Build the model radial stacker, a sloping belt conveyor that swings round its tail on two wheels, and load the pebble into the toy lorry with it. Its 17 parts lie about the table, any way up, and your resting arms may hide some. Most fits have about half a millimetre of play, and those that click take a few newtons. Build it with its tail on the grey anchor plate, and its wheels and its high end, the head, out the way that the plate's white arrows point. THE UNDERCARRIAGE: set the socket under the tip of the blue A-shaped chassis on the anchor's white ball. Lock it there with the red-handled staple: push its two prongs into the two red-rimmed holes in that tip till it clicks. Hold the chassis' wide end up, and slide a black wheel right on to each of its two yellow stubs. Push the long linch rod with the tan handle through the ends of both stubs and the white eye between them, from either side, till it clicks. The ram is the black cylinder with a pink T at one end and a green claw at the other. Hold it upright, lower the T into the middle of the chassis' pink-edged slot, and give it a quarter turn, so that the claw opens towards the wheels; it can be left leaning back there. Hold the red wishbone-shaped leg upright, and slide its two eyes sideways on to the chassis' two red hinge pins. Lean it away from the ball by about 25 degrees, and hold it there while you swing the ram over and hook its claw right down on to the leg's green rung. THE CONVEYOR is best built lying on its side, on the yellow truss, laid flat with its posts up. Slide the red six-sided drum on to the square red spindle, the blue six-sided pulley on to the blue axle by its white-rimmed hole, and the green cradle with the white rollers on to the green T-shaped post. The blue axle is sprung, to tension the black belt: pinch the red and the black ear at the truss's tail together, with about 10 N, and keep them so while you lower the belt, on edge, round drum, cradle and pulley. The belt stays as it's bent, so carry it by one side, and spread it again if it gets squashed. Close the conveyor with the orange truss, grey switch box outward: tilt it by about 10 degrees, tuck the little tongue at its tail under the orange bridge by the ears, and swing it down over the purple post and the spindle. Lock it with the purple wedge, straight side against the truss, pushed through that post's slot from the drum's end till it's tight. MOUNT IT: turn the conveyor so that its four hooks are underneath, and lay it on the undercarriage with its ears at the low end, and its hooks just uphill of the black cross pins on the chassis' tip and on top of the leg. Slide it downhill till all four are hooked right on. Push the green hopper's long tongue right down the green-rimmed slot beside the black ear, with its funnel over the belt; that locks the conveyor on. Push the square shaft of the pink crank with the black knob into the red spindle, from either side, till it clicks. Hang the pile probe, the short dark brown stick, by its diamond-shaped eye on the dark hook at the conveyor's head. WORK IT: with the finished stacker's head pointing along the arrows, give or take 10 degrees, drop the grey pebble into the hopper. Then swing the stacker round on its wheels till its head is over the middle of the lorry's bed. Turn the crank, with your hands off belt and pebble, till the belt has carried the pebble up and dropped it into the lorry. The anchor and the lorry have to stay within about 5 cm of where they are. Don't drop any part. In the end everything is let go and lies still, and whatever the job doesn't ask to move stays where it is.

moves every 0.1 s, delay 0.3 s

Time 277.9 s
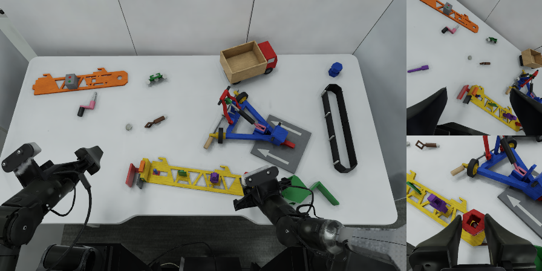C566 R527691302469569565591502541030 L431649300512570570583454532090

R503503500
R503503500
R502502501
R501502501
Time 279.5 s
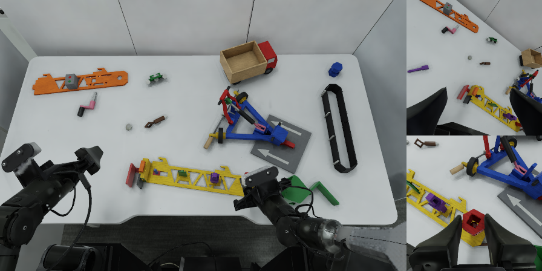C566 R527692302469570565591502541030 L431649300512570570583454532090

hold
R499503500
R500506500
R501508500
R502505500
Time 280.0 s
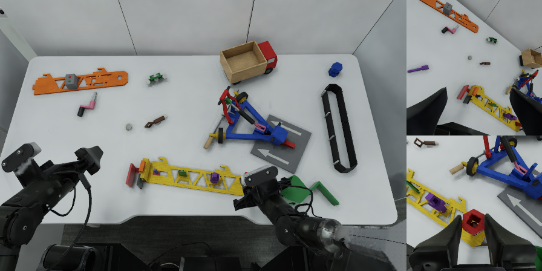C566 R527692302469570565591502541030 L431649300512570570583454532090

R503503499
R503502499
R504502499
R504502499
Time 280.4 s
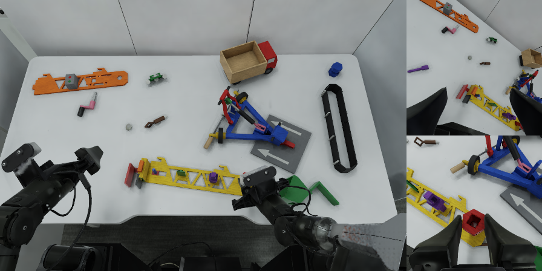C566 R526693303468570564591503541030 L431649300512570570583454532090

R504502499
R503501499
R503501499
R502501500
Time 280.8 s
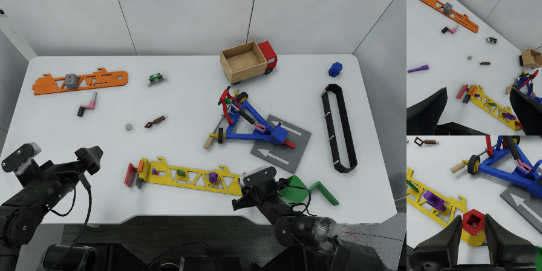C566 R526694303468570564591503541030 L431649300512570570583454532090

hold
hold
hold
R500506500
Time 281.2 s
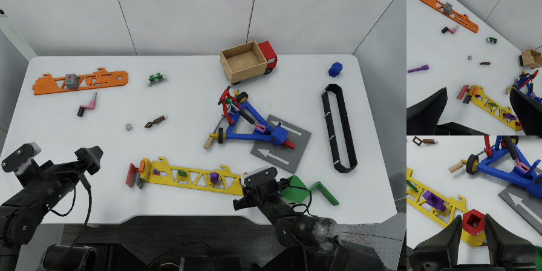C566 R527694303469570565591502541030 L431649300512570570583454532090

R500511500499500499490
R500510500
R499509500
R499508501
R499509501
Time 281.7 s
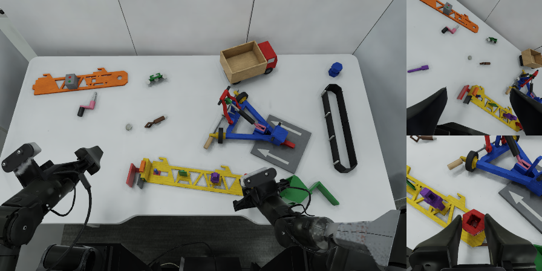C566 R527696302470570564591502541030 L431649300512570570583454532090

R499505501
R499505502
R499505502
R499507502
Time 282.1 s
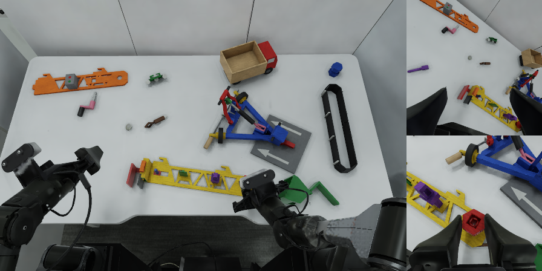C566 R527699302470571564591501541030 L431649300512570570583454532090

R499506502
R499504502
R499501501
hold
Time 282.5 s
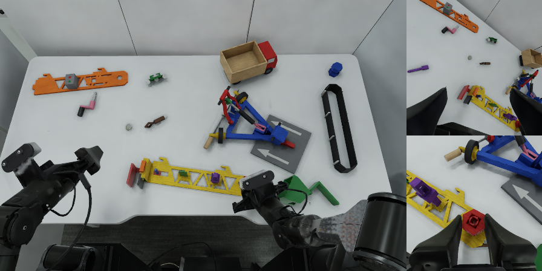C566 R527702302470571564591501541030 L431649300512570570583454532090

hold
hold
R499501501500500500514
R499501500500500500512
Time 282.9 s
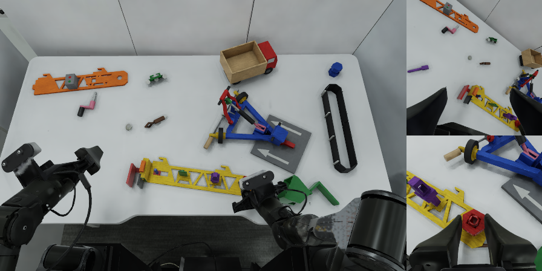C566 R527702303470570564591501541030 L431649300512570570583454532090

R499501500500500500510
hold
R499498501
R499498501
hold
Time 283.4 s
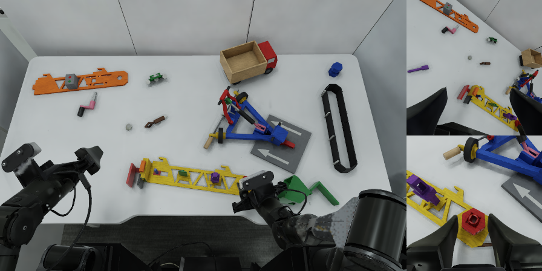C566 R528703302470571564591501541041 L431649300512570570583454532090

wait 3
R503490492
R507481483
R508478476498497500500
R509481472495494500500
R505484493494497502514
R500484513494500504514
R497484527495503505507
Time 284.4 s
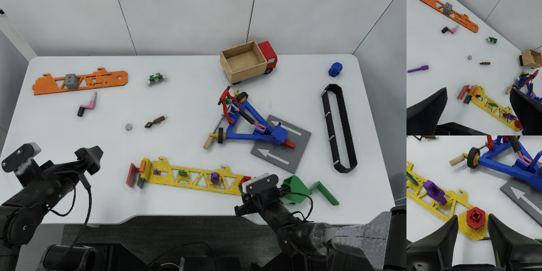C566 R528696299468569565590503543041 L431649300512570570583454532090

R497481534498504505500
R500482537500505503500
R503482539500506503500
R502488527500504502500
